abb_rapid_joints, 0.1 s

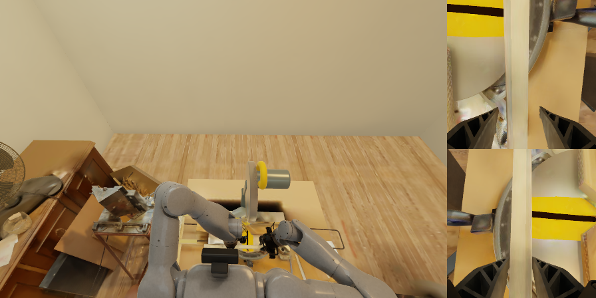R joints 18 7 -41 -135 21 28 56, 214 -189 145, 0 42 -91, 100 0 0, 18. L joints -39 -93 41 -122 -124 38 6, 211 -27 146, 0 0 -100, -100 -1 0, 36. Camera -80 -26 1239, 66 4 -75, 3 -100 -2
T_ROB_R: MoveAbsJ [17.8,6.9,-40.7,-134.9,21.1,27.6,56.1], vmax, fine, tool0;
T_ROB_R: g_MoveTo 17.5;
T_ROB_L: MoveAbsJ [-38.6,-93.3,41.0,-121.7,-124.4,37.8,6.2], vmax, fine, tool0;
T_ROB_L: g_MoveTo 35.5;

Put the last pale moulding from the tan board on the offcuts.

T_ROB_R: g_MoveTo 0.0;
T_ROB_L: MoveAbsJ [-38.0,-93.6,41.4,-121.4,-124.3,37.4,6.6], vmax, fine, tool0;
T_ROB_L: g_MoveTo 36.1;
